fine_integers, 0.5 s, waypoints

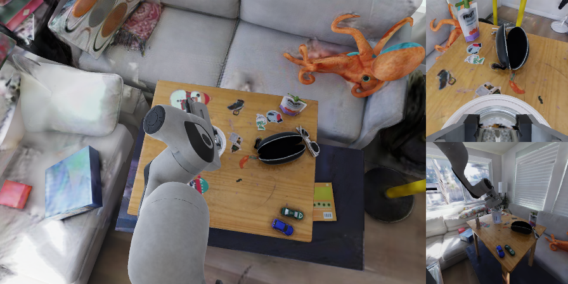R 630 37 153, 16 -48 -86, -95 -30 0, 33. Camera 341 21 1028, 30 2 -95, 8 -100 0
63028,3653,15286,22294,-16351,6116,3296

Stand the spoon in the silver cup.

63011,3758,14879,22448,-16260,6009,0
